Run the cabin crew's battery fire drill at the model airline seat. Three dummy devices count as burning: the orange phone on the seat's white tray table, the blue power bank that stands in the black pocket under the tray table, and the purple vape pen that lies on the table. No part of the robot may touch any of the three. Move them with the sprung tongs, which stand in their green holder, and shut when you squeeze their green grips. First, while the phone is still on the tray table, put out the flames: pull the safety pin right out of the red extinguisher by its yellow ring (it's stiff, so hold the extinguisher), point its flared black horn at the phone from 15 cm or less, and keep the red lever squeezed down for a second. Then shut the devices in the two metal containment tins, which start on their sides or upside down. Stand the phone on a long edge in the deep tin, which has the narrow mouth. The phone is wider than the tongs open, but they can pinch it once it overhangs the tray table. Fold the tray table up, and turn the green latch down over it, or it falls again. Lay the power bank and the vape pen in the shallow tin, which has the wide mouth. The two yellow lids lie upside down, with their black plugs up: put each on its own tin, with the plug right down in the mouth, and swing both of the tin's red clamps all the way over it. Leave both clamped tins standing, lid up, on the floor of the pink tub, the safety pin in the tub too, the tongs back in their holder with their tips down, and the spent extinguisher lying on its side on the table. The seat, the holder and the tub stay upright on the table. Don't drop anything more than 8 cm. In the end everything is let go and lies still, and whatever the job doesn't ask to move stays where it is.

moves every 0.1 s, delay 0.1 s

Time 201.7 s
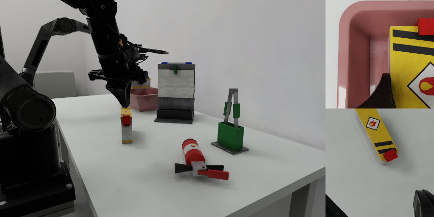C513 R477528378514590540595499469000 L471531534536590524556500417072

hold
hold
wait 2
L500512501501500500490
L500524502502499500490
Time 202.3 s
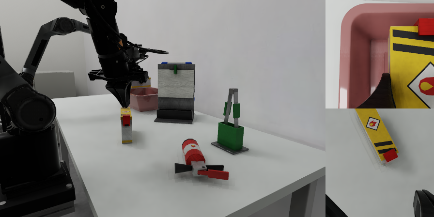C513 R477528378514590540595499469000 L471531534537590525557500418072

L500539501
L500549499
L500553499
L500553498
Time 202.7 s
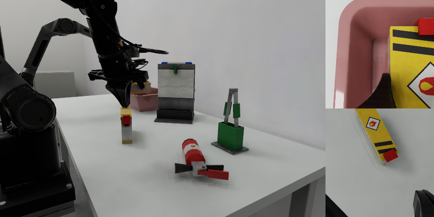C513 R477528378514590540595499469000 L471540536538588528558501419072

L499542498
L499531498
L499519497
L499512497
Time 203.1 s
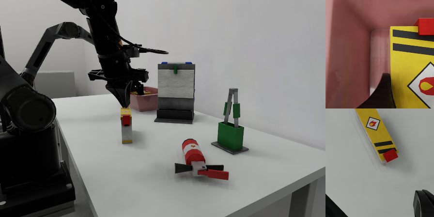C513 R477528378514590540595499469000 L471551536537589528558501419072

L498509497
L498509496
L498510496
L497510496
L497509496
